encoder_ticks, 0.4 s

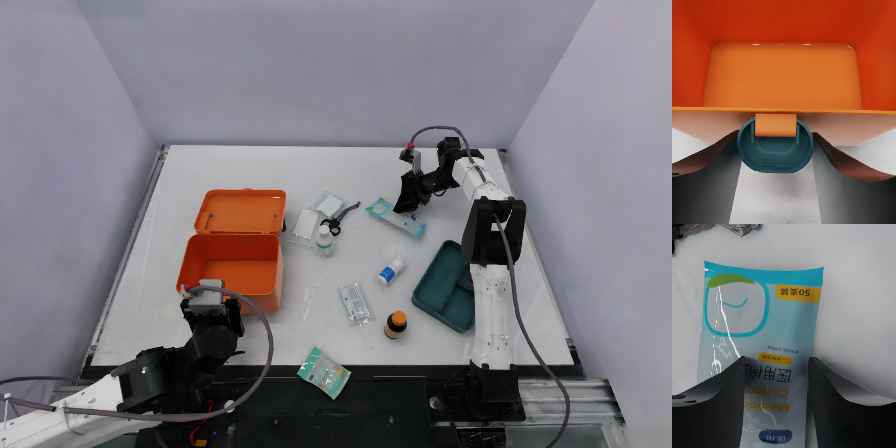R joints -1 150 132 -62 -52 -39, 512 -197 28, 13 78 -61, 72 -50 -48, 41. L joints -63 21 15 -32 -57 -34, 185 233 107, 94 1 -33, 1 -100 0, 49. Camera -96 9 839, 56 -2 -83, -2 -100 2
2041,3759,3552,1347,1459,1603,41,1334,2291,2217,1686,1398,1663,49

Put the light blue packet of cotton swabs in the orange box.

2052,3686,3460,1389,1535,1584,64,1340,2293,2220,1681,1414,1670,5
